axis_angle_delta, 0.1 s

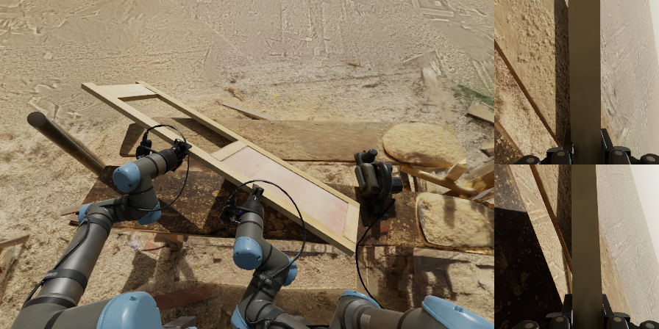R 526 -66 221, 80 -8 -60, 54 -36 76, 25. L 696 191 222, 68 -35 -64, 54 -36 76, 25. Camera 224 -39 1081, 43 0 -90, -1 -100 0

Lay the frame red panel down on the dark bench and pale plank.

right position: -0.7 0.5 -1.1; rotation: -0.50 -0.86 -0.01 2.2; gripper: 0.0
left position: -0.7 0.5 -1.0; rotation: -0.62 -0.78 -0.03 2.5; gripper: 0.0
